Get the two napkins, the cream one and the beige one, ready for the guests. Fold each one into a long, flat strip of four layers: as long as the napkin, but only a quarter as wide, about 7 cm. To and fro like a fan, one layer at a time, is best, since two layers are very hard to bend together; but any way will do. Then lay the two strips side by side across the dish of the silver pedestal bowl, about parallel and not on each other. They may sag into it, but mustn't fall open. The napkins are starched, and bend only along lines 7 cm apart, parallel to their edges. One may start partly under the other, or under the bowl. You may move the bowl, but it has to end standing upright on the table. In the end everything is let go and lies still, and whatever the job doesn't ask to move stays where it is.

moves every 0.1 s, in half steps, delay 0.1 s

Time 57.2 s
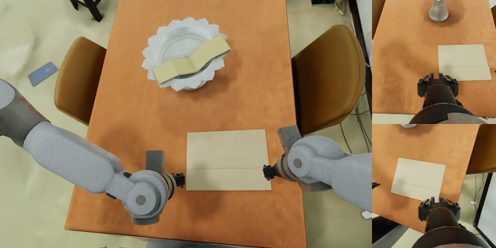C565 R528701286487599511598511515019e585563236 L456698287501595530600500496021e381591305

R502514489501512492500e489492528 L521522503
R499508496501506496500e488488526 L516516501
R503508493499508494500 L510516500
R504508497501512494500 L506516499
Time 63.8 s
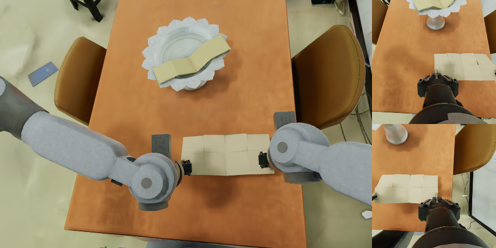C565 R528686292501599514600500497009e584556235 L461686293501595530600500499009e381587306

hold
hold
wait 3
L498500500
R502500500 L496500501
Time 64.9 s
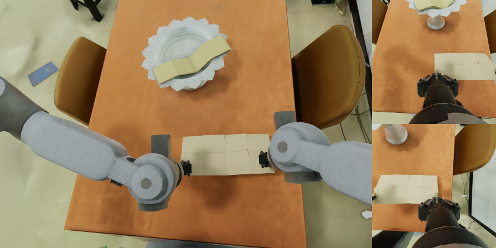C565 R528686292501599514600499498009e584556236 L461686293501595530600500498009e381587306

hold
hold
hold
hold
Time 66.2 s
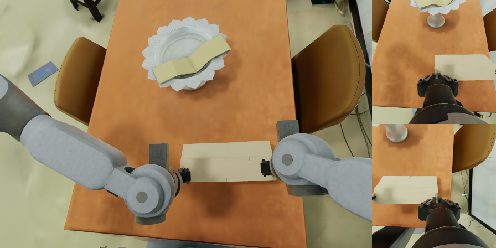C565 R528684286501599514600500497009e586558228 L461685287501595531600499499009e383587306

R499492480e498486488 L499492480
R499492482 L499492482
R497494484 L499494484
R498496486 L500496486
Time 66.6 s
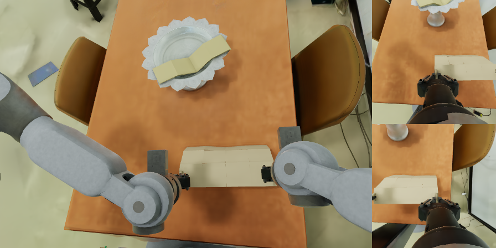C565 R528683282501599514600500497009e587557225 L460683283501595530600500499009e385586306

R500496488e497486496 L500494488
R500496486e495482497 L500494486
R500496490 L500496490
R499498494 L499498494e508490501
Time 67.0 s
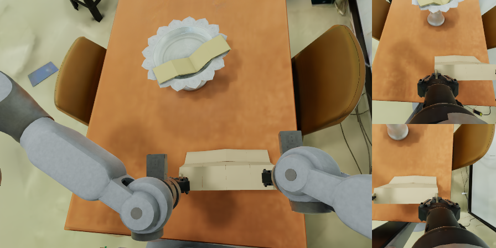C565 R528682279501599514600500497009e587556223 L460682281501595530600500498009e386586307

Le506490501
hold
hold
hold
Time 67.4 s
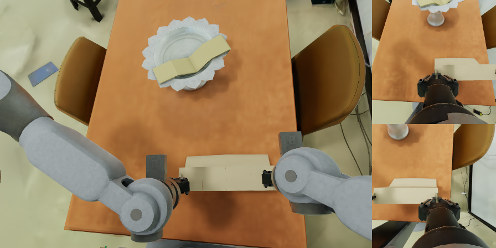C565 R528682279501599514600500497009e587555223 L460682281501595531600499498009e387585307

hold
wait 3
R500508498 L500510498
R501518496 L499518494
R500526490 L499526492
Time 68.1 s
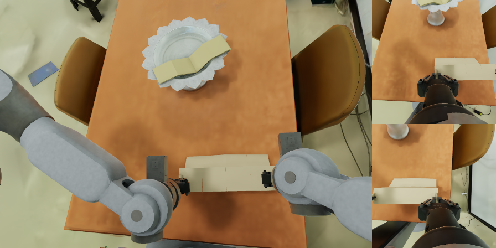C565 R528683279501599514600499497009e587556224 L460683280501595531600500498009e387585307

R503530491 L499530494
R503528504e494498534 L499530506
R503526516e489494544 L499528516
R504524524 L500526524
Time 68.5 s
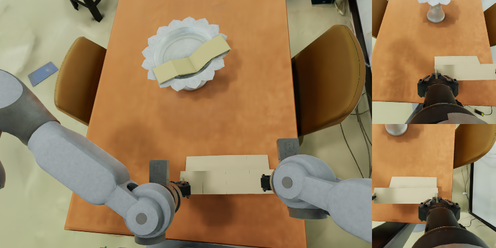C565 R528688278501599514600500497009e586557228 L460688280501595530600500498009e388588306

R504526522 L500524524
R502520526 L501518528
R503514530 L500514533
R502508536 L500510536
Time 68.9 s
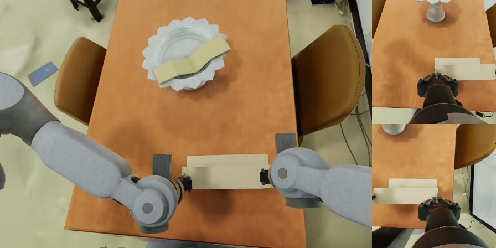C565 R528693283501599514600500498009e584556236 L460692285501595530600500498009e386590306

R504506536 L500508536
R503504530 L499504531e483508497
R502504524 L500502526e485508496
R501504520 L499504520
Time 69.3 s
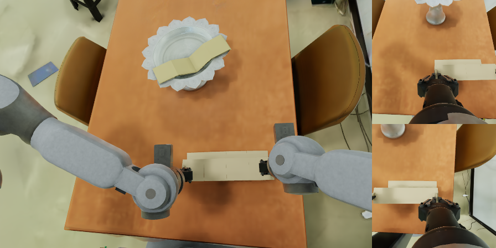C565 R528693289501599514600500497009e582556241 L461693290501595530600500498009e383590306

R503504520e499508508 L499504520
R503502518e499508506 L499502518
R503502518 L499502518
R503502516 L501502518
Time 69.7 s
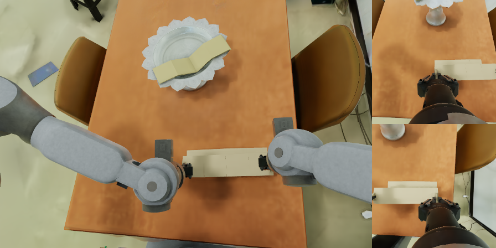C565 R528694292501599514600500498009e581556243 L461694293501595530600500498009e382590306

R502502514 L499502516
R501502508 L500500510
L499500506
L499500504
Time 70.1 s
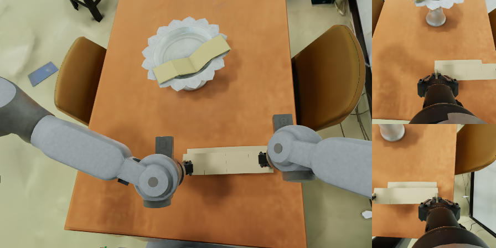C565 R529694294501599514600500498009e581556244 L461694295501595530600500498009e381590305

L499500504
L499500504
L499500504
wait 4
R501508518 L501508518
R502516536 L500516536
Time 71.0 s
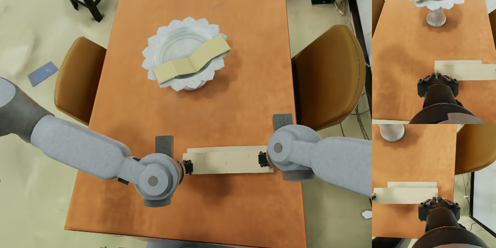C565 R529694294501599514600500497009e580557245 L461694296501595530600500498009e381590305

R502528544 L500528545
R501536540 L501538540
R502544532 L499546531
R502546526 L500548526
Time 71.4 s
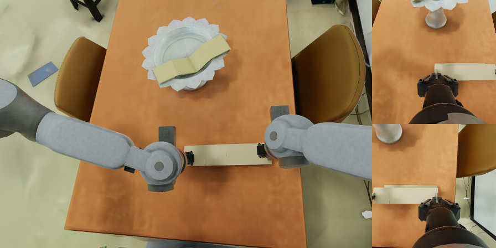C565 R529700302501599514600500497009e577559253 L461700304501595531600499498009e379592305

R503542516 L500544514e499538492
R502536510e497530517 L499538508e497536492
R501522504e501522506 L498524500
R500512500 L498512500
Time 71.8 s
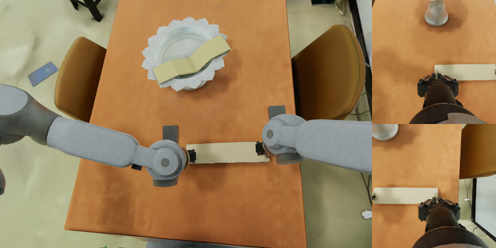C565 R529708305501599514600500498009e575564258 L461707307501595531600500498009e379598304

R502504500500500500514 L500506498500500500514
R502500500500500500512 L500504498500500500512
R502500500500500500509 L500504498500500500509
hold
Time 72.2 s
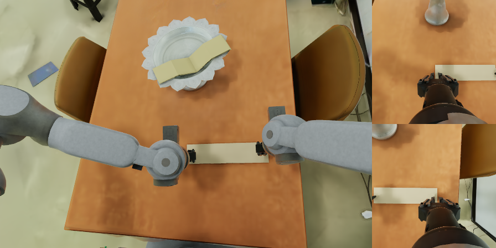C565 R529709306501599514600499497018e575565259 L461708308501595531600500499019e379598304

hold
hold
hold
R504476499 L504492499504516497500
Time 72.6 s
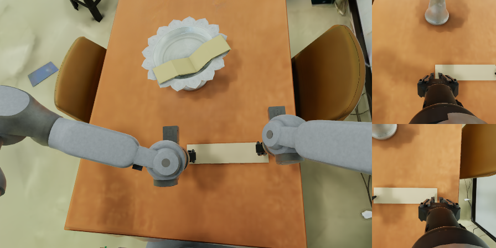C565 R529709306501599514600499497019e575564258 L461709307501595531600500499019e379598304

R508454499 L504482499505532495500
R521440503 L506476497505532495500
R534438498 L510474496505526495500
R538442499 L513476496503524495500
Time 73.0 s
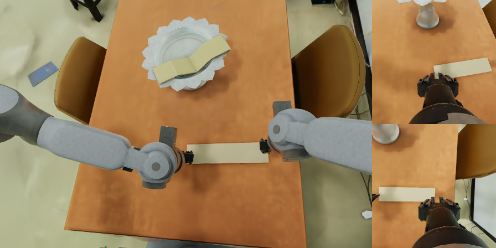C565 R532700305501599513600500498019e578560252 L462706308509594533598497480019e375594304

R547450500 L516480497503524495506e479488497
R557456498 L520482499505526495506e483492497
R559462498 L521484494503524495505
R551488501 L526484496503528495512
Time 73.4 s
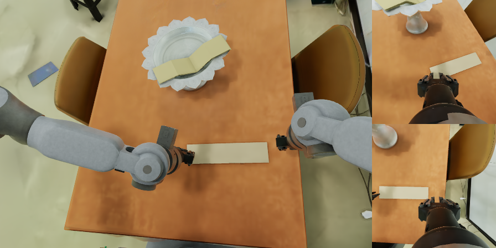C565 R542691304501599513600499498019e582556240 L465702308518593533593495463024e372592303

R545512502e495484497 L531484501505534493511
R526514498e485472519 L533486500507536493517
R514502500 L532490498507534495512
R503498504 L534492498505534495517
